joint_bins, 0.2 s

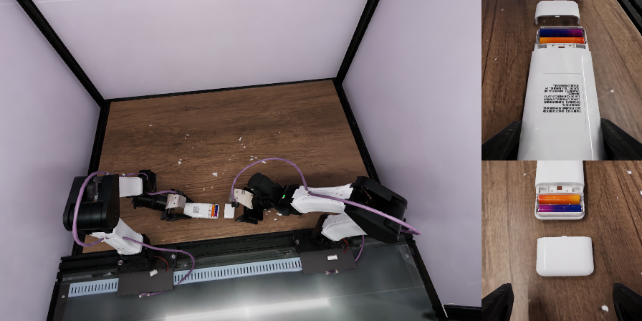R joints 55 76 24 2 -18 -20, 133 -28 40, 10 67 -73, 99 -15 -1, 73. L joints -3 96 30 -35 56 104, 162 160 14, -14 -82 -56, -98 17 0, 53. Camera -145 -25 921, 48 -3 -88, -11 -99 -2

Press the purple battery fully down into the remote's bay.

128 129 129 127 128 128 198 127 127 127 129 128 127 31
